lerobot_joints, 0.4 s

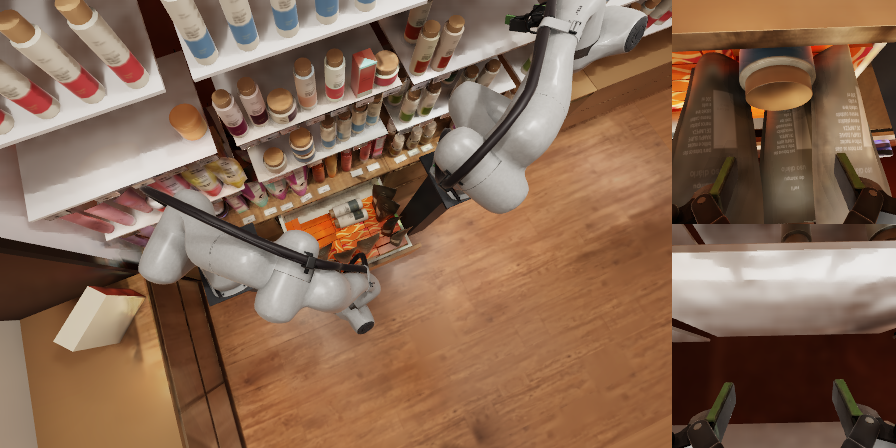R joints -55 -75 -17 -173 41 122 102, 246 -680 393, 85 0 -53, -1 100 -1, 91. L joints -132 67 0 -101 37 122 15, -185 116 -212, 74 7 -66, -5 100 5, 90. Camera -318 148 1120, 23 -9 -97, -38 -92 -1
{"right_j1.pos": -55.4, "right_j2.pos": -75.2, "right_j3.pos": -16.6, "right_j4.pos": -172.9, "right_j5.pos": 40.9, "right_j6.pos": 121.7, "right_j7.pos": 102.2, "right_grip.pos": 100, "left_j1.pos": -131.9, "left_j2.pos": 66.7, "left_j3.pos": -0.4, "left_j4.pos": -100.9, "left_j5.pos": 37.0, "left_j6.pos": 121.9, "left_j7.pos": 15.0, "left_grip.pos": 99}

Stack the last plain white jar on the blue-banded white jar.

{"right_j1.pos": -55.4, "right_j2.pos": -75.2, "right_j3.pos": -16.6, "right_j4.pos": -172.9, "right_j5.pos": 40.9, "right_j6.pos": 121.7, "right_j7.pos": 102.2, "right_grip.pos": 100, "left_j1.pos": -133.7, "left_j2.pos": 71.6, "left_j3.pos": 1.2, "left_j4.pos": -97.5, "left_j5.pos": 38.6, "left_j6.pos": 122.5, "left_j7.pos": 12.1, "left_grip.pos": 100}
